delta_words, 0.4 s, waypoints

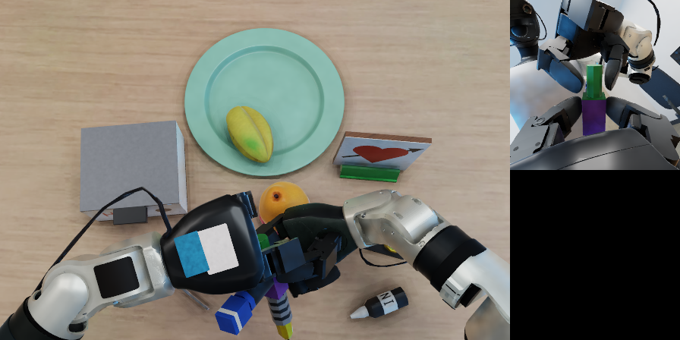R 5 563 39, -56 -55 -61, -80 54 25, 23, tips -7 65 133, -8 96 127, -46 39 61. L -2 540 62, 38 90 21, 92 -38 -2, 24, tips 2 69 124, 3 100 130, 44 45 57. Camera 728, -2 96 27, 100 2 0

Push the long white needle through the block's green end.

R right 0 tipaway 0 close 21t500501500i500501500 L left 14 up 31 near 6 tipaway 1 tipright 5 open 13t501498501i500502500
